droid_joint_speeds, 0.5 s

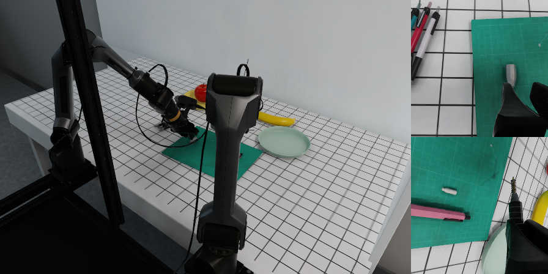R joints 28 99 -62 3 18 -87, 392 -82 111, 48 32 -82, 77 28 56, 13. L joints -47 102 -53 48 32 -86, 327 88 51, 55 0 -83, 2 -100 2, 25. Camera -351 -530 668, 64 51 -56, 63 -78 1

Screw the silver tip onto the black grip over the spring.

[0.00, 0.00, 0.00, 0.00, 0.00, 0.00, 1.00, 0.00, 0.00, 0.00, 0.03, 0.02, 0.00, 0.74]
